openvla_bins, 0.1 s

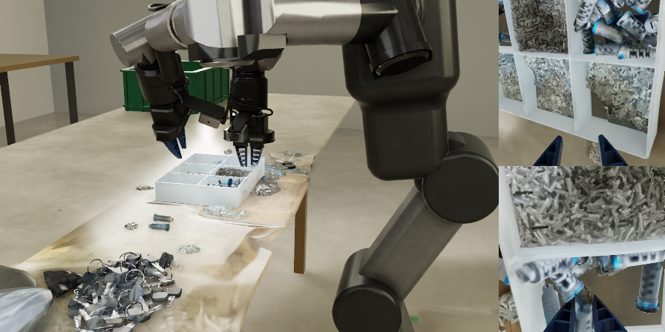R 0 11 1372, 1 96 27, -96 -7 28, 11. L -148 -36 1195, 14 70 70, -23 71 -66, 26. Camera 401, 0 -96 -27

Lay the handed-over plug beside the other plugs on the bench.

126 120 126 128 128 127 0 131 125 136 138 130 125 67
